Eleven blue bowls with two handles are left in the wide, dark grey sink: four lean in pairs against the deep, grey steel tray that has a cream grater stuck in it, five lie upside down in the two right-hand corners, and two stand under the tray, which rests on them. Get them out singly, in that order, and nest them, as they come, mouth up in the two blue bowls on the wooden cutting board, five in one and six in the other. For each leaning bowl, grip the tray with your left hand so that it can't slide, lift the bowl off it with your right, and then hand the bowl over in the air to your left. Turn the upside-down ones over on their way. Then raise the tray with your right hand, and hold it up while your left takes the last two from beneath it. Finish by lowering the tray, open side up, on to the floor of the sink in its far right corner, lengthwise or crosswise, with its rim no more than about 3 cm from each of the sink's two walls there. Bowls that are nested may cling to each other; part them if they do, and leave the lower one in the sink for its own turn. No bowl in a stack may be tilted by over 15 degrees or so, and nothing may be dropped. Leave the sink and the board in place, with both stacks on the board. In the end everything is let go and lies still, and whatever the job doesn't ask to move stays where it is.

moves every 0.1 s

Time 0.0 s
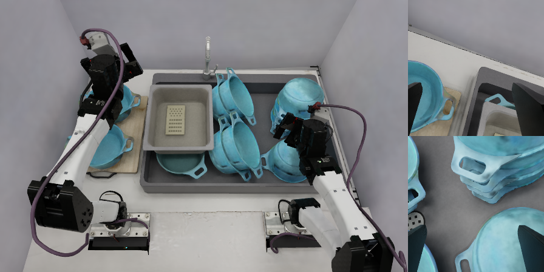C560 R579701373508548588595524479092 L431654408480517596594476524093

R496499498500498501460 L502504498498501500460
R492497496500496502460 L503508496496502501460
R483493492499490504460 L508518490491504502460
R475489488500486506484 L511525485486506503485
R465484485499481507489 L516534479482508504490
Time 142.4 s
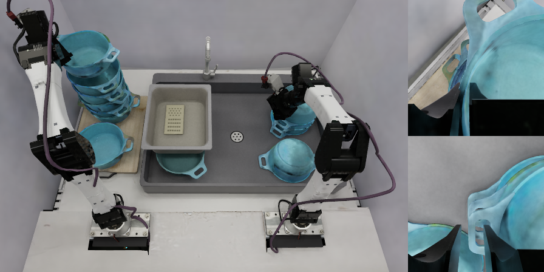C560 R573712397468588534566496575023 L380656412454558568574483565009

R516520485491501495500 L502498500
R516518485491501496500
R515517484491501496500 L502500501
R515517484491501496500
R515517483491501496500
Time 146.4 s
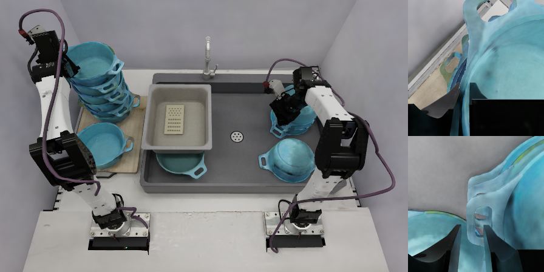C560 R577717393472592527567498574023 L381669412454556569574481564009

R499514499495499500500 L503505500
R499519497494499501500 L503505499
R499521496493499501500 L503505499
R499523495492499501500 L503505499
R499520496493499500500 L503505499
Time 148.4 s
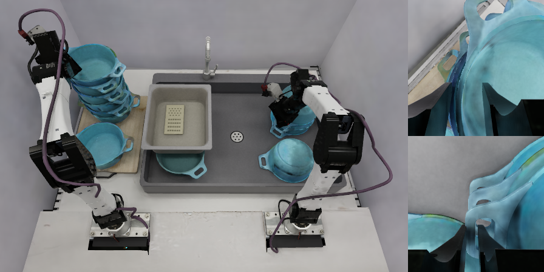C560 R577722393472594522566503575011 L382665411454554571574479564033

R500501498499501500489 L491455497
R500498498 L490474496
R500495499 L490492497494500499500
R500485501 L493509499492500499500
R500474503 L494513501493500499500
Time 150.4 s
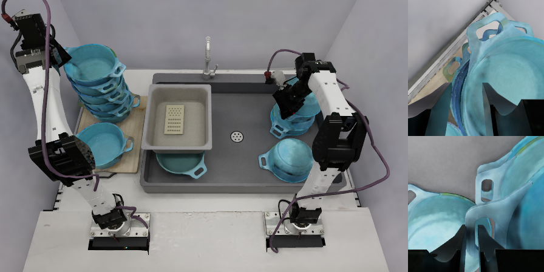C560 R577706392471594516566508575011 L379655410454555570574480564033

R501490512506501499490
R501490512506501499490
R501491511506501499490
R502493509505501499490
R502496507504500499490
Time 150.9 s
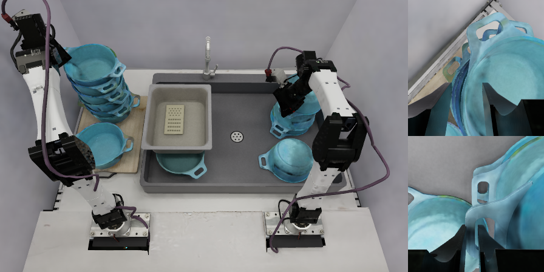C560 R577705394471594518566506575011 L379655410454555570574480564033

R502496505503500499490
R502497504
R501497503
R501498501
hold
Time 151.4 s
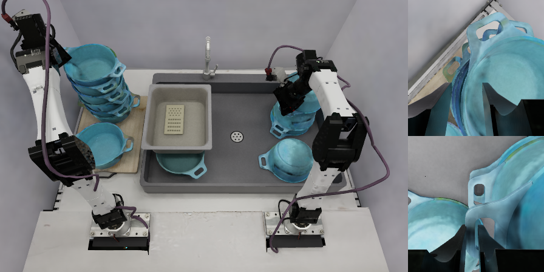C560 R577704395471594520566505575011 L379655410454555570574480564033

R502499500
hold
hold
L500498500
L500498500
L500498500
L500498500
L500498500
L500498500
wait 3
R497495499501501502490 L505497499501501499514
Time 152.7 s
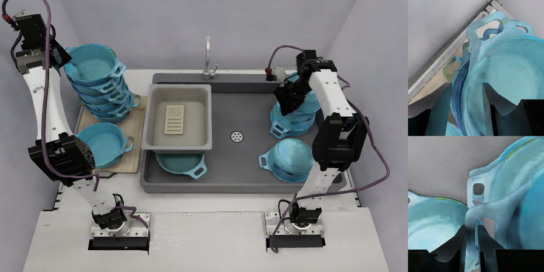C560 R577704395472594520567504574011 L379655410454555570574480565035

R494492499503502504490 L511496498502501497514
R486483497505503509490 L524493495504503492510
R478475496508505513490 L534491492505504488500
R470469494509506518490 L546490490506505484500
R466470492508506521490 L553493489506506482500
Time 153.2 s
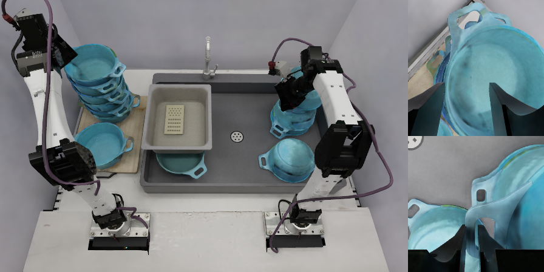C560 R574695395465589531570502572011 L388651409461553575574470560047

R469478492505505520490 L548499489504505483500
R468481492504505522490 L548505489503505482500
R467481493504504523490 L547506490503505481500
R469483493503503522490 L543507492503504483500
R467476494504502523490 L545505493505505482500
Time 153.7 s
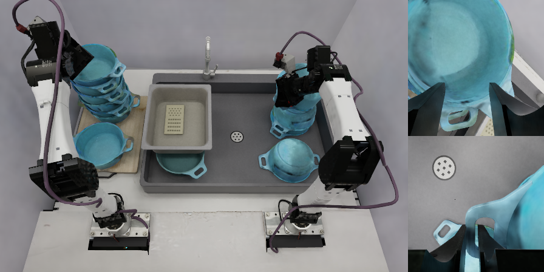C560 R566686392452578540573511567011 L403651405475554580571454553047

R465473495505502524490 L546502494506505482500
R468477495504501522490 L541501496506504484500
R466475494504500524490 L543500497507505483500
R464472494505498525490 L544502497507505482500
R466477495504497523490 L539504498506505483500
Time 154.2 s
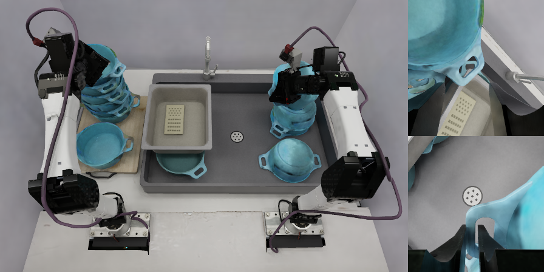C560 R557674390437561548573524565011 L420653401491552585563437545047

R464473493504496524490 L542503498506505483500
R462470493504496525490 L544502498507505482500
R465474494504495523490 L539502499506505484500
R464471492504494524490 L542503497506506483500
R464468492504493525490 L542502498507505482500
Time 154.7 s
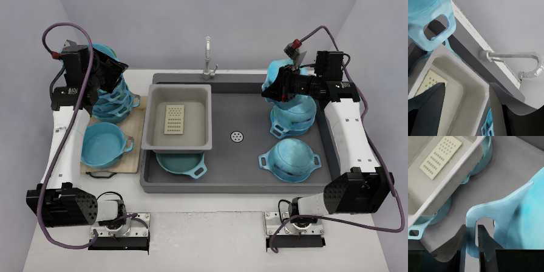C560 R548663387425542551566537565011 L435655399505546589553424537047

R467473493504493522490 L538503498505505483500
R466471492504492522490 L541504497505506482500
R466469492504492522490 L541501498505506481500
R470473493503492520490 L537503498505505484500
R470472491503492520490 L541503496504506483500
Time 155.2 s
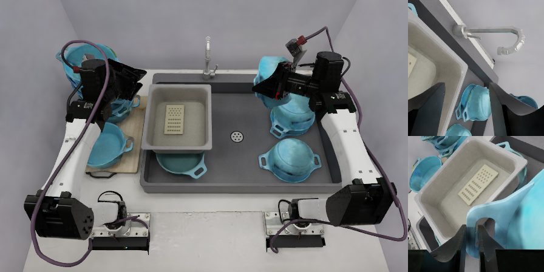C560 R538653384416523550554549568011 L450659397520540590540413530047

R470472491503492520490 L542502496504506482500
R473477491503492517490 L537502497503506483500
R471475490503491518490 L539502495503506482500
R471473490504491518490 L540502495502506481500
R474477490503492516490 L537501494502506483500
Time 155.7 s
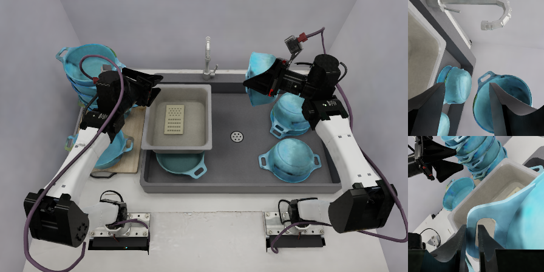C560 R529644381411505546540558571011 L464662394533532589525406525047

R472475488503492517490 L540500493501507483500
R472472487503492518490 L540499493501506482500
R474476489503493516490 L537500494501506484500
R472474489503492518490 L538502492499506483500
R471474491502493519490 L535502494499505484500
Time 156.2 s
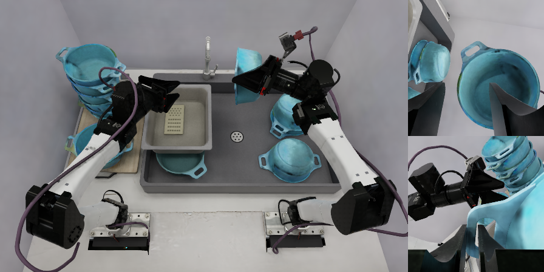C560 R520633374408487536521562575011 L479663390547524585510403522047

R472479494501494517490 L532502496498505485500
R473485497499494516490 L526505498498504488500
R477490501498496514490 L519506502497502491500
R479493504497497513490 L515506502497501493500
R481496504497498511490 L514506502497501495500
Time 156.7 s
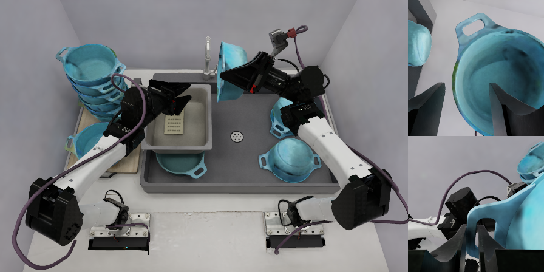C560 R511625370408472528503564577011 L487662387554517582498402522047

R485499505498499509490 L511508502497500497500
R488501506498499507490 L507510504497500498500
R489502506498500507490 L505512504497499499500
R489503506498499506490 L503513505497499500500
R488503506498499506490 L504513505497499500500
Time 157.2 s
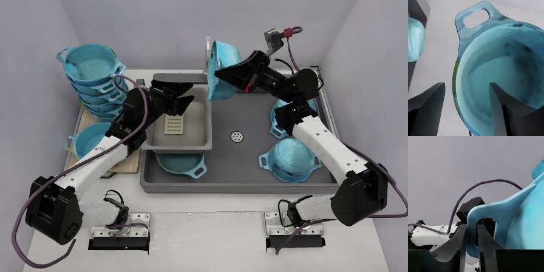C560 R508622368409466525497565576011 L489661386556515581495402522047

R488503506498499506490 L504512505497499500500
R489503507499500505490 L504512505497499501500
R491504507499500504490 L503513505497499501500
R494504507499501503490 L503513505497499501500
R495504508499501503490 L502511504497499501500
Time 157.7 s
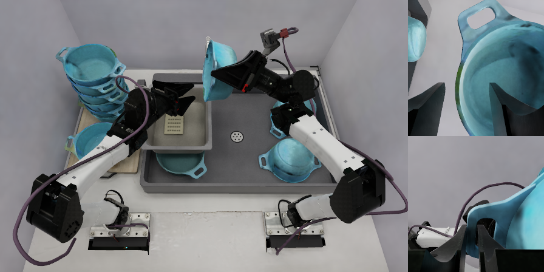C560 R506622368410464524494565575011 L490663387556516581495403523047

R495505508499501503490 L501507503
R495505507
R495506507
R497505504
R499503502
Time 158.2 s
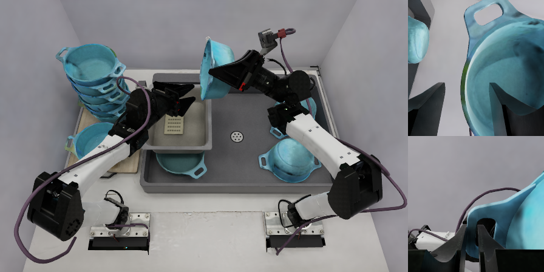C560 R504622370411461525492566575011 L490664388555518582495403524047

R500503500
R500504500
R500505500
R500503500
hold
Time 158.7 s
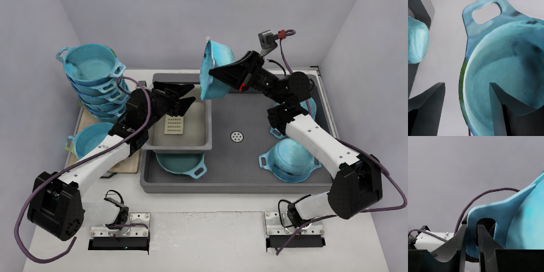C560 R505623370411461525493566575011 L490664388555518582495403524047

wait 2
L504500501499500500500
L507501501498499501500
L515502504496498502500
L519501506496497502500
L523497510496497502500
L524497512496496502500
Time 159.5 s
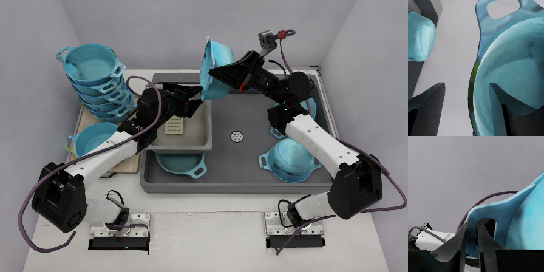C560 R505623370411461525493566575011 L498667389555523580498404529047

L519496512497496501500
L515496510499496500500
L507495508500496500500
L503493507500497500500
L501489506
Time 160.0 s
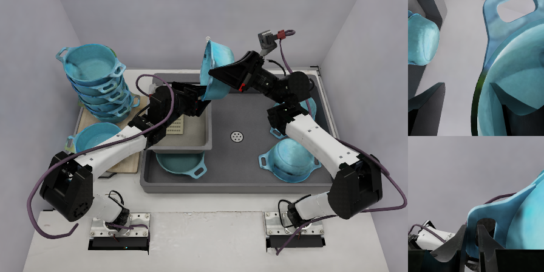C560 R504623370411461526493566575011 L503669391553526581499405532047

L500488504
L499490503
L499492502
L500493502
L500496501
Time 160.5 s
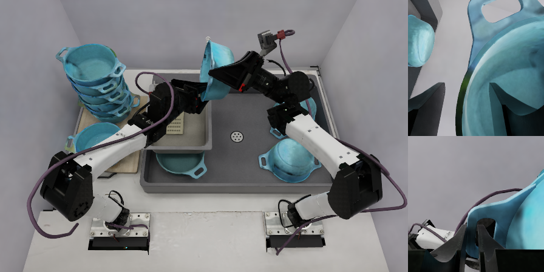C560 R504623370411462525493566575011 L503666392552525582498405531047

hold
hold
L500501500500500500460
L500500500500500500460
L500500500500500500465
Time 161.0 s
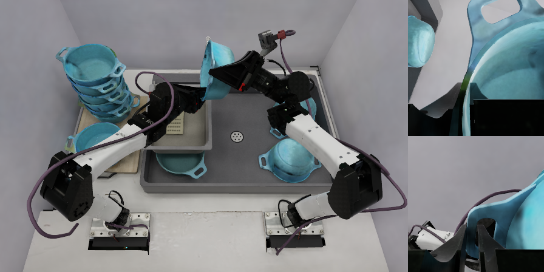C560 R505623371412461526493567574011 L503667392552526582498405531010

L500499500501500500491
R499500498 L500499500501500499492
R499500497 L500499500501500499492
R499500497
R499500497
R499500497
R499500497
R499500498502500499514
R499500498502500499511
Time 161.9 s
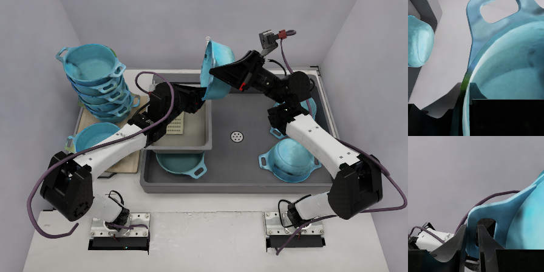C560 R505623370411461526493566575017 L503667392552525582498405531009

R499501498501500499510
hold
R500501503496500501500
R500500503496500501500
R500500503496500501500
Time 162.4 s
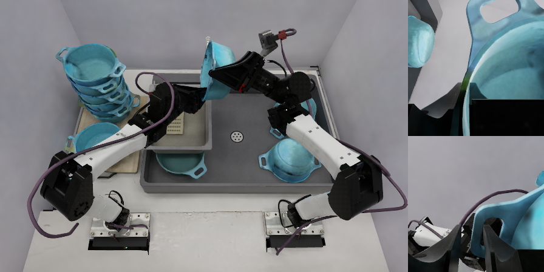C560 R505623369411461524493563577022 L503667392552525582498405531009

R500500503496500501500
R503501503497500501500
R505503502
R514507500
R523512497499502500500
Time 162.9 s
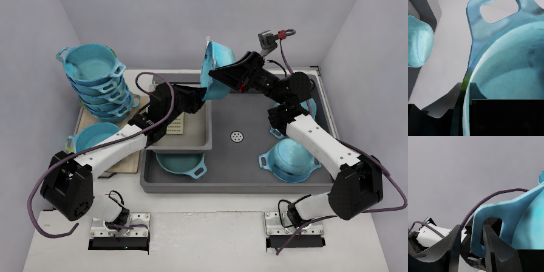C560 R505623369411461524492565575022 L503667392552525582498405530009

R532521494499503497500 L495500498500499502492
R538528492500504494500 L491499497
R530527494500503494500 L490498497500499503492
R526536498499504490500 L479497492501498506492
R524544502498506486500 L468493487502497509492
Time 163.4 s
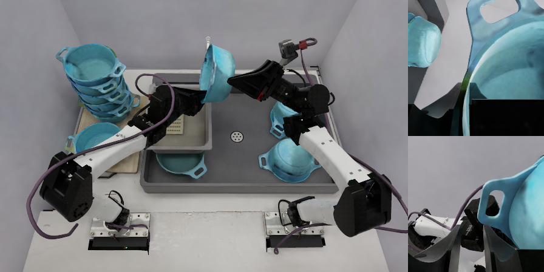C560 R517627366411464528499563577022 L502670390551528581501405533009

R522545505497506485500 L465491487503496509492
R521547507497507484500 L459492486503495511492
R518550509496507483500 L457497486502495513492
R519557512494508482500 L452505483500495516492
R515551512494506485500 L461507487500495514492
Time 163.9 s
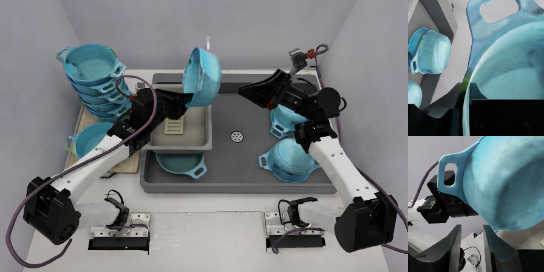C560 R525636365409477535515560578022 L488666385543530585509405529009

R515550512494506485500 L461507485499495514492
R515551512494505484500 L461509483499496515492
R518555512494507483500 L454512481498495517492
R516548510494505486500 L461510484499495515492
R515548509495504485500 L461509483498496515492
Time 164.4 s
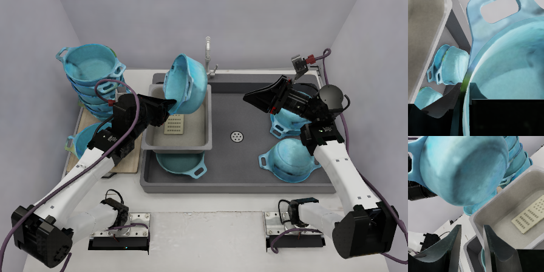C560 R530646368410490542530557577022 L474667379534535587521407529009

R516550510494504485500 L461512481497496517492
R518553511494505483500 L455516479496495518492
R515544508495504486500 L463513481497496515492
R515543508496503486500 L463514480496497516492
R517541509497503485500 L462516481495497517492
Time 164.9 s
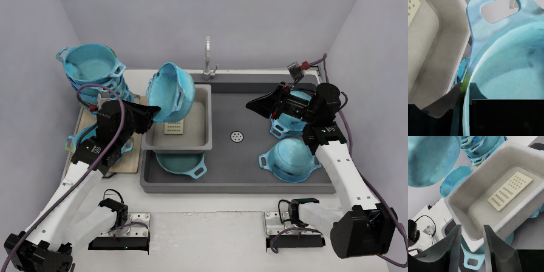C560 R534658370412506547542554573022 L461669372523540589533411532009

R520543511497504483500 L456518479494496519492
R517536511497503486500 L465514481495497515492
R517539512496503485500 L466513479495498515492
R519542513496503484500 L465514479494498516492
R522545514496504482500 L458516478493497517492
